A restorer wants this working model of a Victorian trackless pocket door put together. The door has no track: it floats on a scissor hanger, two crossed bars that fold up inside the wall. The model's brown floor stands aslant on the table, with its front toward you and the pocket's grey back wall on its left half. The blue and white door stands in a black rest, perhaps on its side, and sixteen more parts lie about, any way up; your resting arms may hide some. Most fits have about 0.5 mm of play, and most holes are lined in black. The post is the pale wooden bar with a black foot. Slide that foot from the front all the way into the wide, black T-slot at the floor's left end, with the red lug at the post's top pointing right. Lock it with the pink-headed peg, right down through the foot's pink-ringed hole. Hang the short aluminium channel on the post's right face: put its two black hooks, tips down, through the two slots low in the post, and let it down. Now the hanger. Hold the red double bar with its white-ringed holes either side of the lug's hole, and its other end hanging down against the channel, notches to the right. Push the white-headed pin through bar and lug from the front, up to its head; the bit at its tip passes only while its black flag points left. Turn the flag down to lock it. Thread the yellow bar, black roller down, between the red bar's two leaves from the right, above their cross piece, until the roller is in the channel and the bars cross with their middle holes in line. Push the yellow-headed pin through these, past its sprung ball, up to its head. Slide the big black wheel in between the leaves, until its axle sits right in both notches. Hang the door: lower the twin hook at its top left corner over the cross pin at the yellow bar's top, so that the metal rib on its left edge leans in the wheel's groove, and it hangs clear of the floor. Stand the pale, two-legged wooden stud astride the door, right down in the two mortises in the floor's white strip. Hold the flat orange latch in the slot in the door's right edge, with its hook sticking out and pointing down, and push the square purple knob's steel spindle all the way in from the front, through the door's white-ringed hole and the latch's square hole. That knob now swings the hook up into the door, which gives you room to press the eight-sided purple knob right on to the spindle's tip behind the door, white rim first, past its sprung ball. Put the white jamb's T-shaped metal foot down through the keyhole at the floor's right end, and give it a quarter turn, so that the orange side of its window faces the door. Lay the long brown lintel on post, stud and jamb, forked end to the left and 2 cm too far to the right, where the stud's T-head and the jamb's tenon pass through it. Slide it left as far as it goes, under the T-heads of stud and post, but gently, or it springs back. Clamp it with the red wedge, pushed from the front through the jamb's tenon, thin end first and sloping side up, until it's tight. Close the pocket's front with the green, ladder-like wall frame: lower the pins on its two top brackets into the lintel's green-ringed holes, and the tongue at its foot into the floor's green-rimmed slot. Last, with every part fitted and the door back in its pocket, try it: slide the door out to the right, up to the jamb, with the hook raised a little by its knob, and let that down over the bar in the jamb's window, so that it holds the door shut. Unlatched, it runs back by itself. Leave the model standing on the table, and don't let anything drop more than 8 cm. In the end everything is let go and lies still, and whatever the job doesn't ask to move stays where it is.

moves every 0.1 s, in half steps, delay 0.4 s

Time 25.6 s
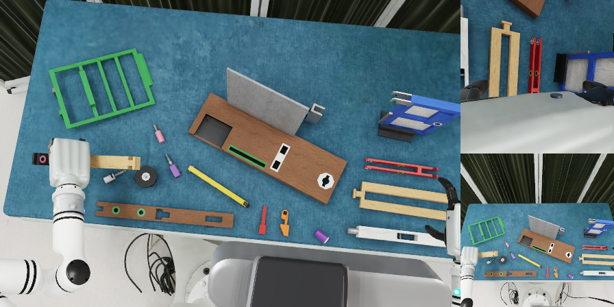C578 R610730273476581554508446584103e616666190 L412746301472594519507482598028e389666242

L562494511497518474490
L548494511498516482490
L546494513496514482490
L560498517493516475490
L548496514496514484490
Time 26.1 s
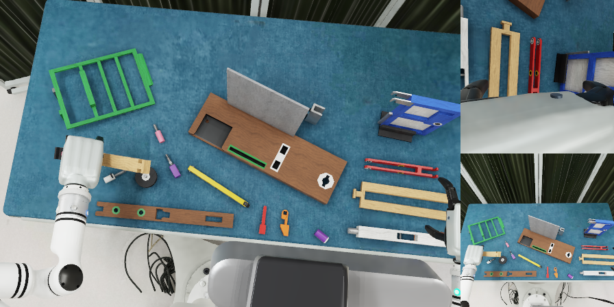C578 R610730273476581554508446584103e616666190 L425743303496597522515479597028e388663241

L546500513494516485490
L560502517491518475490
L546500515494514485490
L548504512492514485490
L560508515487516477490
